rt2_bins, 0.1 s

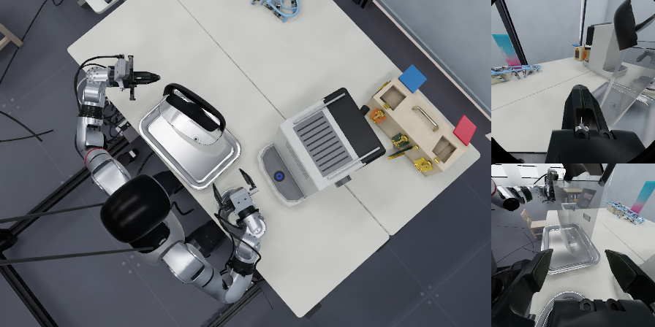R 223 -44 140, 22 95 -20, 97 -23 0, 81. L 267 310 163, 76 -65 -4, -65 -76 2, 0. Camera 163 -183 1356, 10 11 -99, 74 -67 0

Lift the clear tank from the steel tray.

0 133 135 129 131 127 131 0 129 125 131 124 124 124 255
